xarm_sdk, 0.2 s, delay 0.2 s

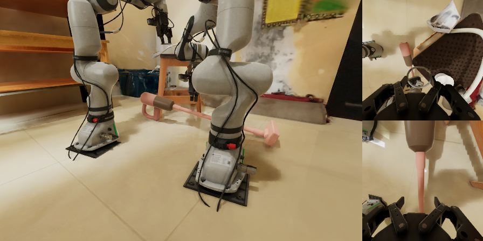R 403 -47 168, -25 -8 -97, 97 4 -25, 89. L 529 210 529, 1 -16 -99, 99 -14 3, 76. Camera -586 -405 415, 86 39 -34, 41 -91 0
right.set_servo_cartesian([402.5, -47.4, 167.6, -165.3, 3.6, 93.4])
right.set_gripper_position(850)
left.set_servo_cartesian([528.8, 210.3, 529.3, 178.0, 9.3, 81.7])
left.set_gripper_position(729)

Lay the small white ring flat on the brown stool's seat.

right.set_servo_cartesian([402.3, -47.5, 167.7, -165.2, 3.6, 93.5])
left.set_servo_cartesian([595.1, 240.3, 504.6, 179.7, 8.3, 83.2])
left.set_gripper_position(631)
